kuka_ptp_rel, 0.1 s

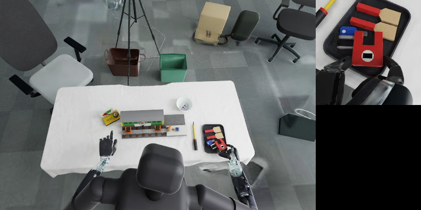R joints 15 -66 -2 -98 -29 27 -7, 310 -431 40, 51 34 -79, 55 -83 0, 55, tips 18 4 126, 21 86 147, 6 39 86, -11 34 83, -29 33 81. L joints 15 28 -16 -129 -79 33 -3, 296 264 161, 83 13 -55, 52 20 83, 56, tips -35 -3 127, -37 80 145, -11 34 85, 6 36 82, 22 39 80. Camera -10 -12 1197, 46 2 -89, 7 -100 2

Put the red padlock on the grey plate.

R: PTP_REL {A1 0.06, A2 0.14, A3 -0.09, A4 -0.04, A5 -0.04, A6 0.05, A7 -0.10}
R: GRIP(8.9)
L: GRIP(59.9)
